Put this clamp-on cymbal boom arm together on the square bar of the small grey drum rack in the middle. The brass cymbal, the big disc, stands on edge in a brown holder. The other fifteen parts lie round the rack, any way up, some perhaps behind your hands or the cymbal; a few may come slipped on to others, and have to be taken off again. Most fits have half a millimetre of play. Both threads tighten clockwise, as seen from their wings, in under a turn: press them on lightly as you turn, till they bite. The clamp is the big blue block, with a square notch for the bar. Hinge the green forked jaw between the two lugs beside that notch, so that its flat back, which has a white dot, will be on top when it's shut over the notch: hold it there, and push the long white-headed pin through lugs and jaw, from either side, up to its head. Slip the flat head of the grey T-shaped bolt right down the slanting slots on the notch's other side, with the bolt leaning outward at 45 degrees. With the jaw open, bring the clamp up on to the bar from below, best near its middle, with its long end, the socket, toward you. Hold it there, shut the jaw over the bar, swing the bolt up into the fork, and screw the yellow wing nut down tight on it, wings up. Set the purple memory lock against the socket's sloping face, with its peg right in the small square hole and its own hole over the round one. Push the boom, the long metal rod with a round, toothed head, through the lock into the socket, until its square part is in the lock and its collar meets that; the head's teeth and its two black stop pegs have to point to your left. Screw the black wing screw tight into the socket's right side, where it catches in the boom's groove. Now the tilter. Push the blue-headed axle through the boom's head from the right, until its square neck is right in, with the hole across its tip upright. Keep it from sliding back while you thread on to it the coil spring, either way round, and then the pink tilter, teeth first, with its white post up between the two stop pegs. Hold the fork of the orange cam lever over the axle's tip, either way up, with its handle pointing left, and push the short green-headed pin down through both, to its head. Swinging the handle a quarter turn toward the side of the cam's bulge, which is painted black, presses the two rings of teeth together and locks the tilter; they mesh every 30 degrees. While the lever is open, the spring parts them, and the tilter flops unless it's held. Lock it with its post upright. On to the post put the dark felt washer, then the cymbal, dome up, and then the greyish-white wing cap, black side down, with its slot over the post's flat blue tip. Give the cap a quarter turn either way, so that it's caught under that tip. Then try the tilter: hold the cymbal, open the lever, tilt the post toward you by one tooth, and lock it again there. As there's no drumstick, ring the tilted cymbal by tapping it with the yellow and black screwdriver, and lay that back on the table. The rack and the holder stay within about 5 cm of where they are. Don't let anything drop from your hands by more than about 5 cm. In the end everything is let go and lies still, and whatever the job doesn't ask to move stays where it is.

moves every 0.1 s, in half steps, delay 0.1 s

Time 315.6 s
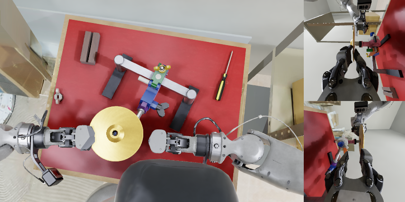C580 R499759265400501507499400501035e623722223 L467753267600494500506600502003e373693230

L500524498
L502520500
L502516500
L502514500
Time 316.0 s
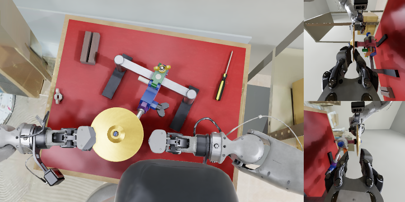C580 R499759265400501507499400501035e623722223 L467757267600494500506600502003e374695232

L500516500
L500516500
L500510498
hold
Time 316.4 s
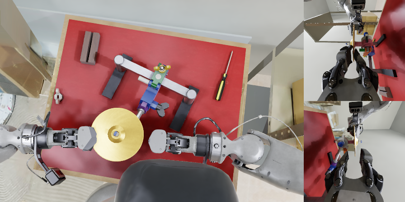C580 R499759265400501507499400501035e623722223 L467760267600494500506600502003e374698232

hold
hold
hold
L500500500500500498516
L500500500500500498516
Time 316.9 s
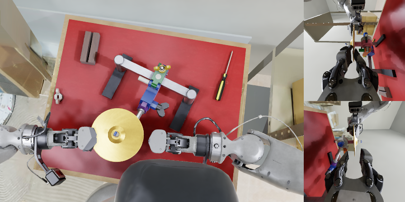C580 R499759265400501507499400501035e623722223 L467760267600494500506600502004e374698232

L500502500500500500513
L500502500
hold
hold
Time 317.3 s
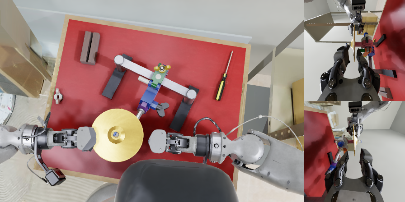C580 R499759265400501507499400501035e623722223 L467760267600493500507600502018e374699231

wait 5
L478502501498500500540
L453504500498500500540
L443514513490488510529
L448524522482480518510
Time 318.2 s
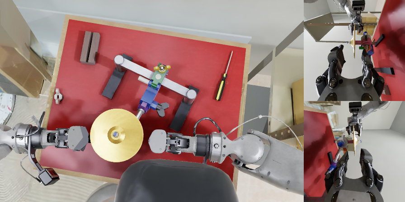C580 R499759265400501507499400501035e623722223 L461761267600495501505600500054e374698229

L462522525478478521500
L475522526476476522500
L481520523478478521500
L481520523478478521500
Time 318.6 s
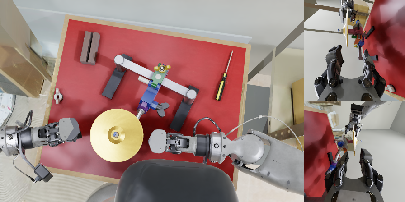C580 R499759265400501507499400501035e623722223 L454767272598512516491598483060e372693222

L481518525479478523500
L481518525479478523500
L481516525478478521500
L483516524478478521500
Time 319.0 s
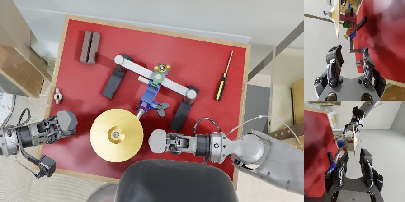C580 R499759265400501507499400501035e623722223 L450772277591533527479591463060e371688217

L483516526478476521500
L483516526480476521500
L483516526480478521500
L483516526478478521500
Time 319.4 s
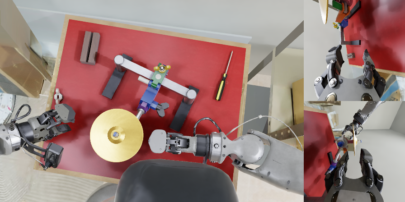C580 R499759265400501507499400501035e623722223 L446778282578552535472578444060e371685214

L483516526478478521500
L483516526480478521500
L485516526480478519500
L487516525478480519500
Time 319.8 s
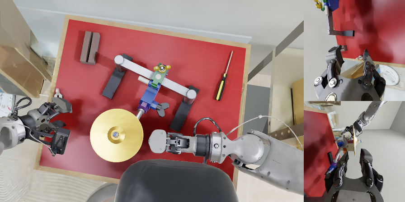C580 R499759265400501507499400501035e623722223 L441783287561570536471562427060e371685214

L488518527478480521500
L490516529480480521500
L490516527478478519500
L486518528478478521500
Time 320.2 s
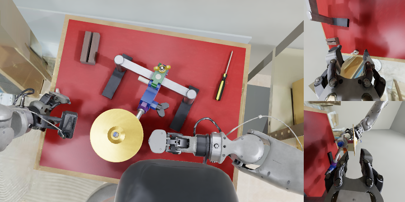C580 R499759265400501507499400501035e623722223 L437788291543585530475543413060e372689220

L486518530480480521500
L488520529478480521500
L486520530478478521500
L488518529478478521500
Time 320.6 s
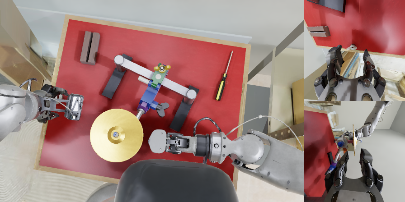C580 R499759265400501507499400501035e623722223 L432792296524595520484524404060e374695230

L485520526478478519500e524542554
L489518525481482517500e525542548
L495516515486486511500
L498514509492492508500
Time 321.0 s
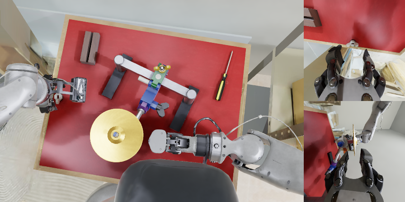C580 R499759265400501507499400501035e623722223 L429796300508599508496509400060e378702240

L498514509495494505500
L497514505495494505500
L497514505495494503500
L499514504495496503500
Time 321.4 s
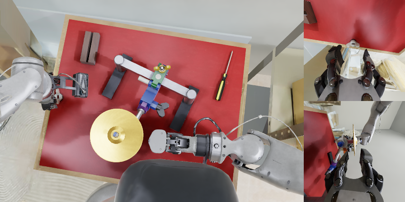C580 R499759265400501507499400501035e623722223 L428799302503600504500504400060e381704244

L497514505495496505500
L498510502495496503500
L500506500
hold
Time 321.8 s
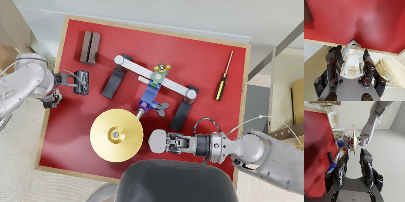C580 R499759265400501507499400501035e623722223 L428801303500600501503501400060e383706247

hold
hold
L502510500
L504520499
L502516500
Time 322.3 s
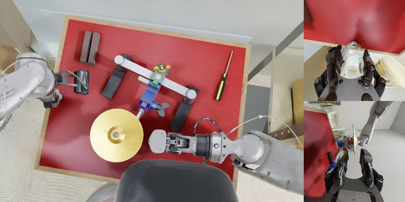C580 R499759265400501507499400501035e623722223 L428802303500600501503501400060e383706247

L500514498
L500514500
L502518498
L502518498
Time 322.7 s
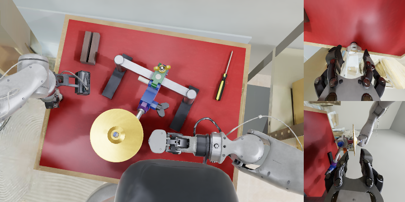C580 R499759265400501507499400501035e623722223 L428805303500600501503501400060e384708248

L500516498
L500516498
L500512498
L500506498
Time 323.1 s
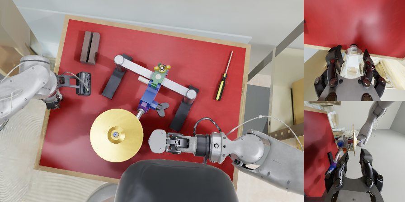C580 R499759265400501507499400501035e623722223 L428808303500600501503501400060e384709248

hold
hold
hold
L500502500500500500460
L500502500500500500460
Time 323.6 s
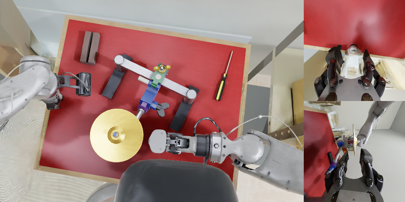C580 R499759265400501507499400501035e623722223 L428808303500600501503501400054e385709248

L500500500500500500460
L500500500500500500460
L500500500500500500460
hold
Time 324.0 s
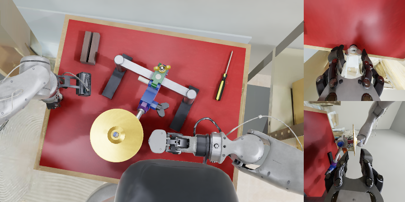C580 R499759265400501507499400501035e623722223 L428808303500600501503501400048e384709248

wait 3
L503474497
L507448494500502500490
L522418489502506498490
L537402482502510498490
L546396475503514497490
